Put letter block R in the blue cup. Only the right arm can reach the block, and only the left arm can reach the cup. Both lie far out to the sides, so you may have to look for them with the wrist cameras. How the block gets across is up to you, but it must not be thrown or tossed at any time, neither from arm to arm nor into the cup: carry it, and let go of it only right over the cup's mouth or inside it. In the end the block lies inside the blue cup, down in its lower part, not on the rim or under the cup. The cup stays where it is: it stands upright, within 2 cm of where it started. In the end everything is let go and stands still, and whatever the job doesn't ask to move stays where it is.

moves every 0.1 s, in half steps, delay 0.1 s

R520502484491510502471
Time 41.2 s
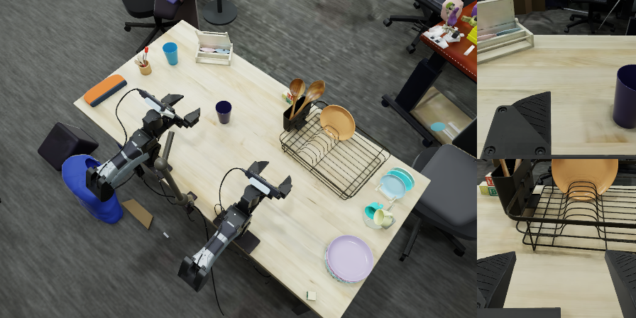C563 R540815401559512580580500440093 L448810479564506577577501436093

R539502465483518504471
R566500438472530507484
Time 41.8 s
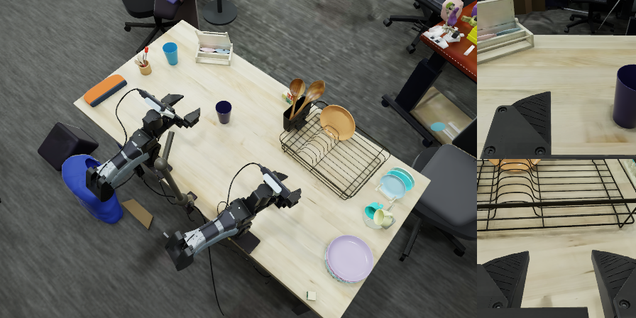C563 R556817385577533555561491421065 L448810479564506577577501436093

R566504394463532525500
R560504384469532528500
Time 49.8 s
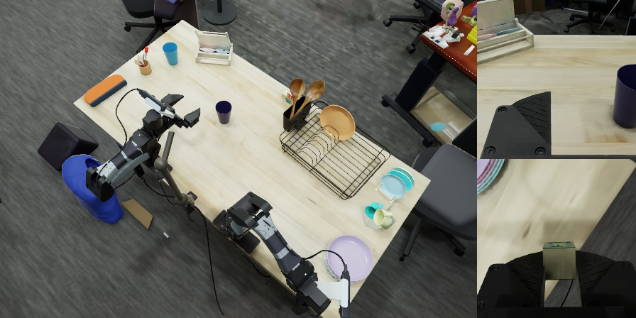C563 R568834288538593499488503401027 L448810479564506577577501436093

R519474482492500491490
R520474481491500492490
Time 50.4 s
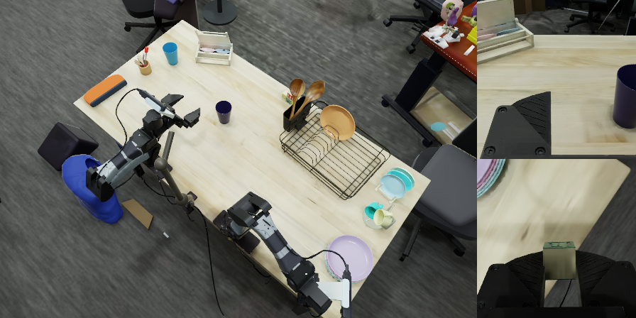C563 R569832287539592497488502401027 L448810479564506577577501436093

R506494498
R503496497
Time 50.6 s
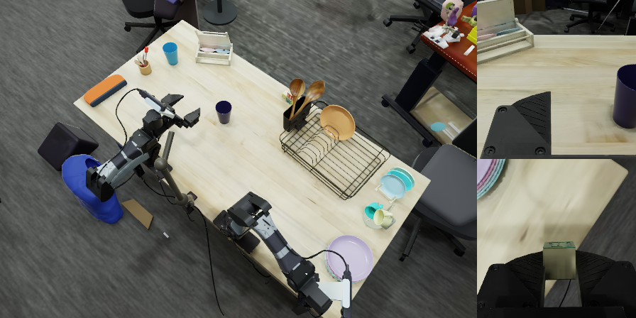C563 R569832286539592497488501401027 L448810479564506577577501436093

hold
hold
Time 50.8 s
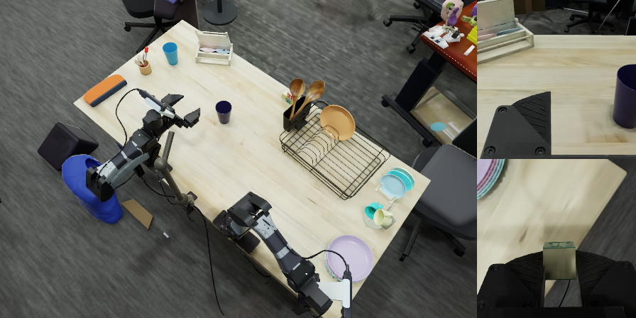C563 R569832286540592496488501401027 L448810479564506577577501436093

hold
R511496532499492498490
R520494562500484500490
R529490608500472500490
R530492644501464502490
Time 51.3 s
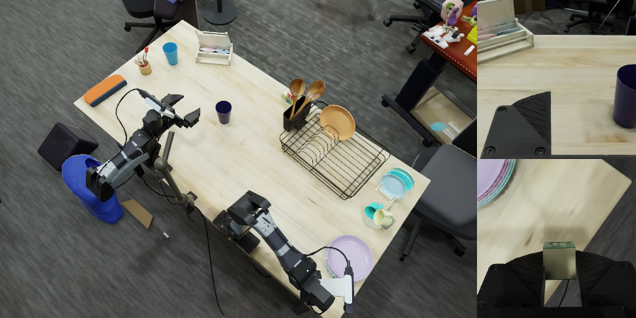C563 R572830290541591497493500400027 L448810479564506577577501436093

R518498661504462505490
R507502663505464506490
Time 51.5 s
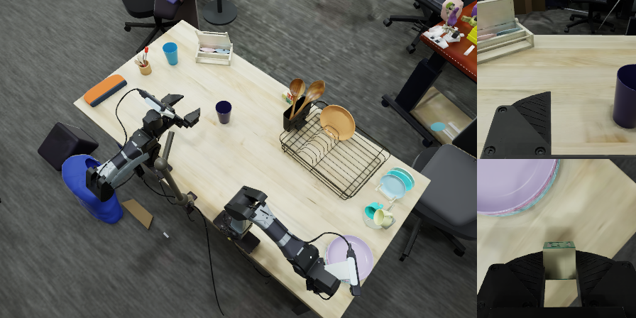C563 R577827302543590501506498400027 L448810479564506577577501436093

R490506661505466509490
R479510660505468512490
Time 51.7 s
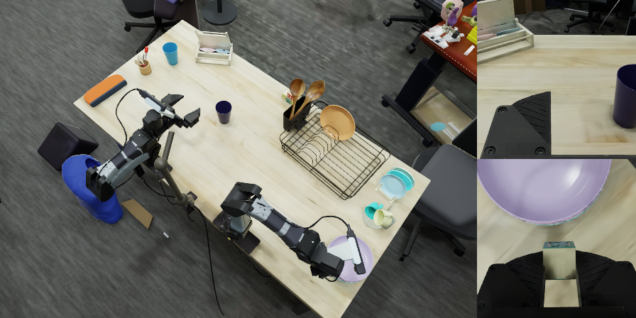C563 R580825315544589506518498402027 L448810479564506577577501436093

R465512656503468513490
R458514651500470513490
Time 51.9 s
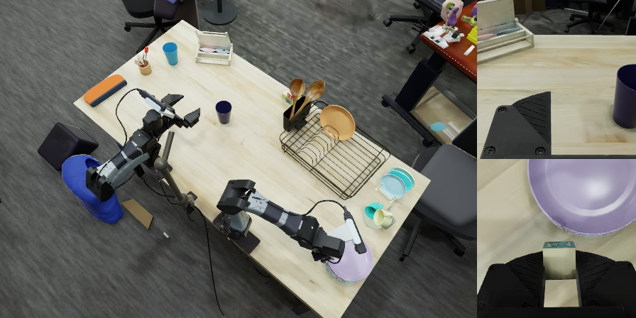C563 R581824329544589512530499405027 L448810479564506577577501436093

R446516645499470514490
R439518640497470513490
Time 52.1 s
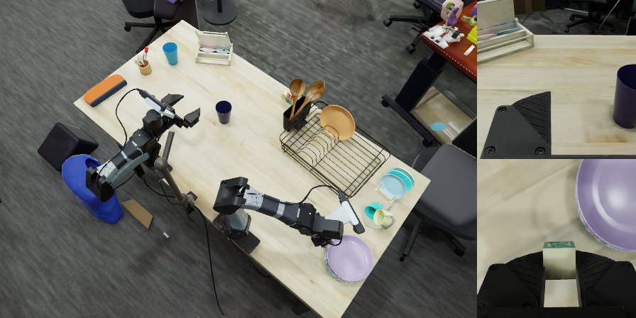C563 R579823342542589518541499409027 L448810479564506577577501436093

R430520635497472513490
R423522630495472512490
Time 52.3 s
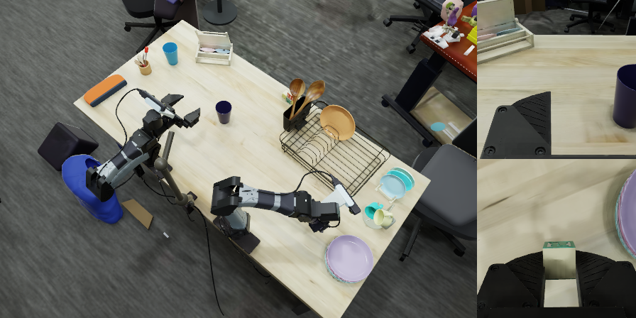C563 R576822356539589523551499414027 L448810479564506577577501436093

R418526624495472512490
R416528618493472511490
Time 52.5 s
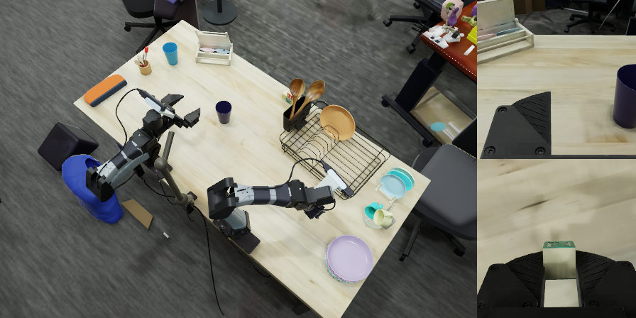C563 R571822369536589527561500421027 L448810479564506577577501436093

R410532610493474511490
R407532607492474509490
